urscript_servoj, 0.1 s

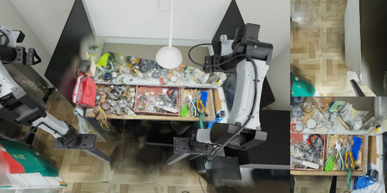R joints -12 76 97 -83 -6 -12, 275 -349 321, 48 2 -88, 3 -100 0, 98. L joints 40 90 111 -88 18 36, 280 477 323, 48 0 -87, 1 -100 1, 98. Camera -167 -48 857, 47 0 -88, 3 -100 1
servoj([-0.2075, 1.3288, 1.7006, -1.4535, -0.1127, -0.2123]) # right
rq_move(0) # right
servoj([0.7014, 1.5779, 1.9375, -1.5308, 0.3208, 0.6255]) # left
rq_move(0) # left

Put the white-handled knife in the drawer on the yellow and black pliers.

servoj([-0.2045, 1.3121, 1.6531, -1.4311, -0.1228, -0.2482]) # right
rq_move(104) # right
